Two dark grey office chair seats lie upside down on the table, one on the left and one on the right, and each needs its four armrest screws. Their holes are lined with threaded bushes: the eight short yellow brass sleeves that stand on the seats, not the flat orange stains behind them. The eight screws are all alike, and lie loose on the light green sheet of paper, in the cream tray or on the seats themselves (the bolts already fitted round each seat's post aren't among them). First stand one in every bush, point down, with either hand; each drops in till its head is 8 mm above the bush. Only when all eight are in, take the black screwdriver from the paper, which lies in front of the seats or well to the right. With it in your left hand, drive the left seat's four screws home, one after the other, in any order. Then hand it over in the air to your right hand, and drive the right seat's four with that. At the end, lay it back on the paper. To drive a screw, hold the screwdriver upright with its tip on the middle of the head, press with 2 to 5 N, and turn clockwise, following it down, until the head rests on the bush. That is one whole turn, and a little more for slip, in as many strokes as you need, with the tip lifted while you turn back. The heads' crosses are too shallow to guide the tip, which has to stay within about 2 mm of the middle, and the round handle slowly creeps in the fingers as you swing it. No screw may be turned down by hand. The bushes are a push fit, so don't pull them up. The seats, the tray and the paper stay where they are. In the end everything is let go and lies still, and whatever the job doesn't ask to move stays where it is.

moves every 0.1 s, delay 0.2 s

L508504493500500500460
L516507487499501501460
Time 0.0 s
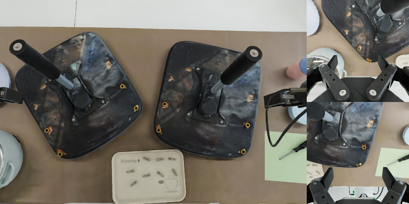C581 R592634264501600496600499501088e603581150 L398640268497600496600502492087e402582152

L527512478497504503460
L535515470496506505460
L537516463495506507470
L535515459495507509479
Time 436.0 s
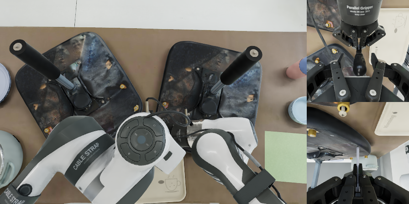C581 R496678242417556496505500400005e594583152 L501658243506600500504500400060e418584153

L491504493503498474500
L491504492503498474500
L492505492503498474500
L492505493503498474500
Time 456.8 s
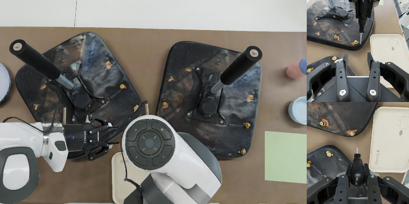C581 R500655242498600500512500401026e587586158 L473663243576565504505500400045e393581132

R500500500501468500490 L467494487501500501500
R500500500501466500490 L472495487
R501500500501465500490 L475496487501500501500
R501500501501468500490 L477497488
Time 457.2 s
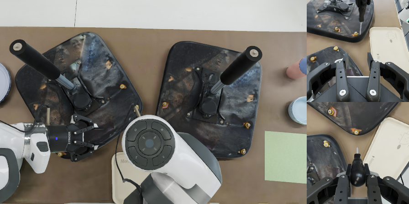C581 R499655242498600500545501411026e587586158 L462662242574567504506500400045e390581128

R501500501501479500490 L483497488
R502500502501477500490 L486497489501500500500
R502500502501474500490 L488497489
R502500502501470500490 L487496489
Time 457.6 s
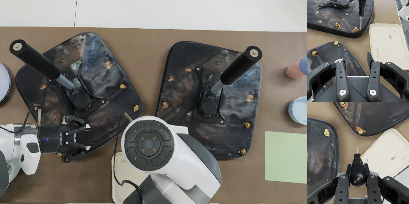C581 R499655241498600500570501429026e587586158 L456662242573568504506499400045e389582126

R502500503501469500490 L487496489
R502501502501475500490 L488496489501501500500
R502501502501463500490 L489496489
R501501502502450500490 L489496489
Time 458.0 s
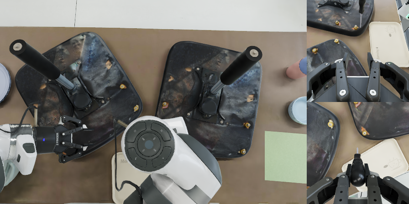C581 R499655241498600500588502452026e587586158 L454663242573569504506499400045e389582126

R501501502502438500490 L492496490
R501502503502433500490 L493495490
R501502503502431500490 L495495491
R501503503502430500490 L496495491
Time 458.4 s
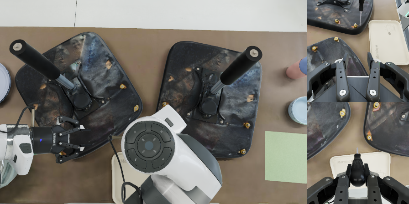C581 R499654241497600500600503502026e588586158 L452663241572569503506499400045e389582125

R500503502502430500490 L496496491
R500504502502430500490 L496496491
R500504502502430500490 L497496491
R500505502502430500490 L498497493
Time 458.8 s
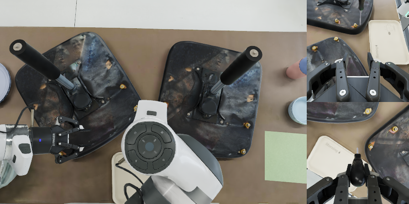C581 R500654241497600500572502569026e588586159 L451663241572569503506499400045e388582125

R500505502501451500490 L500498495
R500505502501472500490
R500505502500488500490
R500505502500495500490 L501502503
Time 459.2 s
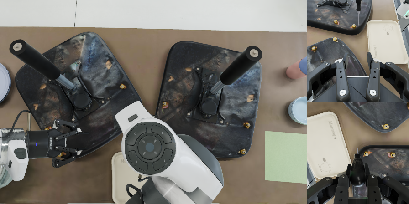C581 R499654241497600499517501598026e588586159 L451661238573568504505500400045e387583122

R500505503 L501502503
R501505503 L501502503
R500504502 L501502503
R500503502 L501502503
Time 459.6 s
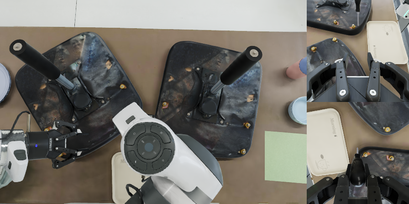C581 R499654241498600499510501599026e588586159 L451661238573568504505500400045e386583121

L501502503
L501502503
L501502503
L501502503
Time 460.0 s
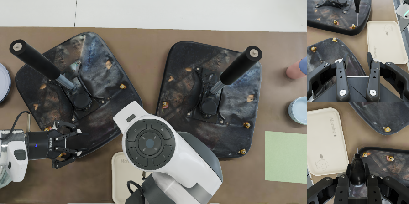C581 R500655242498600499510501599026e589586160 L451661238573568504505500400045e386583121

L500502504
L500502504
L500501503
L500500503
L500499502
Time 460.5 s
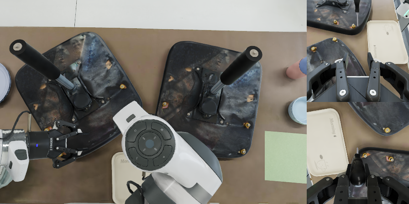C581 R499655242497600499510501600026e589586160 L451662238573568504505500400045e387583122

L500498502
L500497502
L500498502
hold
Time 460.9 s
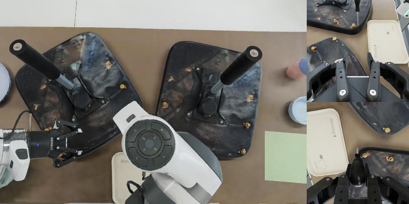C581 R499655242497600499510501600026e589586160 L451662239573569504505500400045e387583122

hold
hold
hold
Re500499498
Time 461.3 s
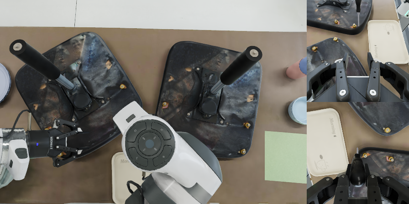C581 R499655242497600499510501600026e589586160 L451662239573569504505501400045e387582122

R501500500501498500490e500499498
R502500500501494500490e499499498
R503501500500490499490e499499497
R504502501500486499490e498499497
R505502501500483499490e498499497
R504502500500480499490e498499496
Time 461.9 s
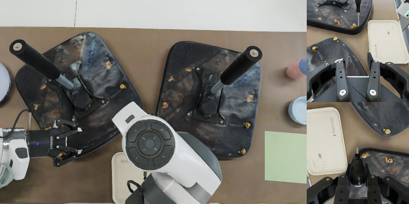C581 R499656242497600499504501600026e589586160 L451662239573569504505500400045e387582122

R504502500500478499490e498499495
R505503499500475499490e497499495
R505503499500473499490e497498494
R505502499499471500490e497498493
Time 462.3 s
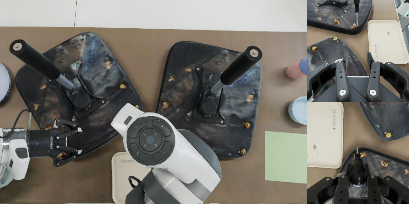C581 R501657244499600500484500599026e588586160 L451662239573569504505500400045e387582122

R505502499499469500490e498498493
R505501498499468501490e498498492
R504501496498467501490e499497492
R504501495498467501490e499497491
